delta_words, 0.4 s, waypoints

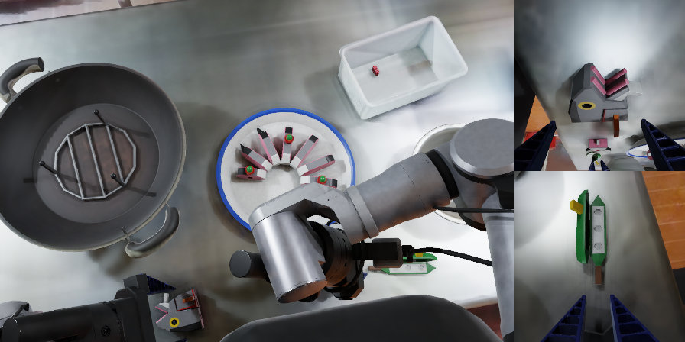R 192 794 75, 61 79 1, 2 0 -100, 25. L -142 791 -9, 48 87 14, -27 -1 96, 87. Camera 838, 0 95 31, 100 0 0

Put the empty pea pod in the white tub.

R right 23 down 29 cw 1 tipright 1 open 1 L right 0 tipaway 0 open 1
